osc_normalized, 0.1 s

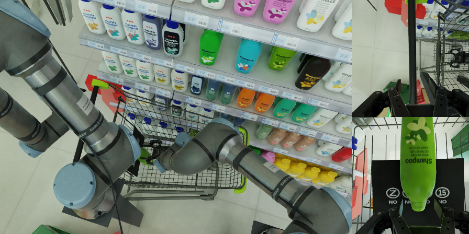R 319 304 -544, -16 94 -31, -99 -16 0, 67. L 274 545 -157, 3 1 -100, 16 -99 0, 62. Camera -52 2 1022, 37 11 -92, 29 -96 0

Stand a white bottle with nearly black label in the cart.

[0.004, -0.014, 0.011, 0.000, 0.000, 0.000, -0.52, -0.010, 0.013, -0.002, 0.000, 0.000, 0.000, -0.41]
